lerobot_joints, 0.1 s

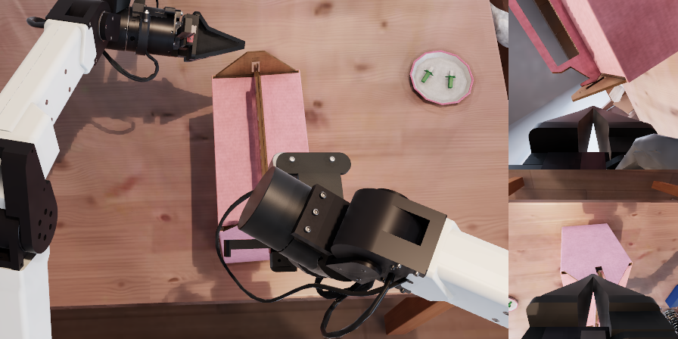R joints 62 90 86 -69 12 60, 186 -19 220, 31 19 -93, -4 98 18, 0. L joints -13 129 111 -36 70 -7, 468 32 201, -2 -96 -27, 48 23 -84, 0. Camera -2 29 885, 39 -2 -92, -4 -100 0
{"right_j1.pos": 61.9, "right_j2.pos": 90.1, "right_j3.pos": 86.1, "right_j4.pos": -68.9, "right_j5.pos": 11.6, "right_j6.pos": 59.6, "right_grip.pos": 0, "left_j1.pos": -13.3, "left_j2.pos": 129.3, "left_j3.pos": 110.7, "left_j4.pos": -35.5, "left_j5.pos": 70.3, "left_j6.pos": -7.0, "left_grip.pos": 0}

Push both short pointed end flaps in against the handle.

{"right_j1.pos": 61.5, "right_j2.pos": 90.0, "right_j3.pos": 84.0, "right_j4.pos": -66.8, "right_j5.pos": 12.4, "right_j6.pos": 59.9, "right_grip.pos": 0, "left_j1.pos": -13.2, "left_j2.pos": 129.4, "left_j3.pos": 110.8, "left_j4.pos": -35.5, "left_j5.pos": 70.4, "left_j6.pos": -7.0, "left_grip.pos": 0}
